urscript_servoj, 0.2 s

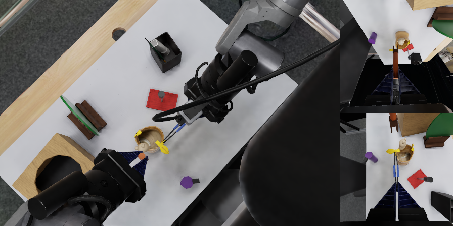R joints -70 -56 111 -114 -36 20 -71, 229 -74 118, 3 53 -85, 100 -8 -1, 7. L joints -70 75 -98 -124 87 23 -55, 241 85 223, -2 -54 -84, 100 -3 0, 15. Camera 176 60 995, 11 -12 -99, -74 -68 0
servoj([-1.2278, -0.9797, 1.9445, -1.9870, -0.6279, 0.3498, -1.2415]) # right
rq_move(239) # right
servoj([-1.2259, 1.3077, -1.7025, -2.1662, 1.5150, 0.4036, -0.9553]) # left
rq_move(218) # left

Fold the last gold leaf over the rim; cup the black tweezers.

servoj([-1.2078, -0.9455, 1.9351, -1.9145, -0.7040, 0.3221, -1.3566]) # right
rq_move(255) # right
rq_move(255) # left
